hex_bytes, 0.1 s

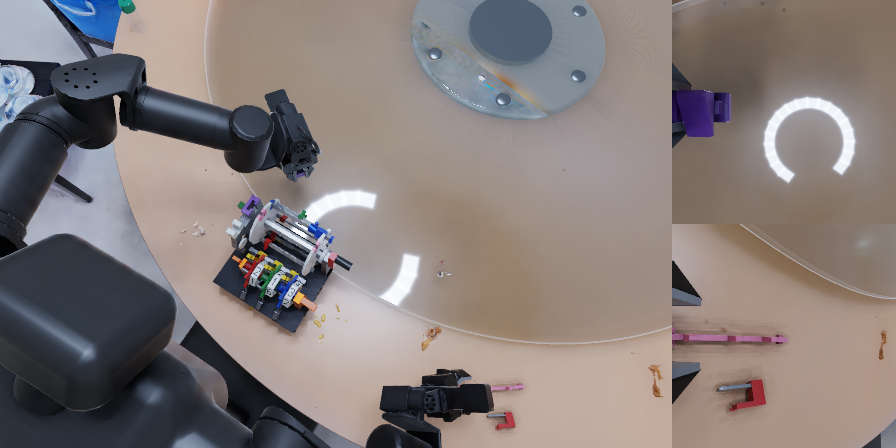R 278 951 -72, 71 70 4, 7 -2 -100, 43. L -87 907 418, -1 100 0, 93 1 37, 22. Camera 1010, 0 95 30, 100 0 0

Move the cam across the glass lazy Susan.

8008008008008008009557B78308568057DF75BFFF
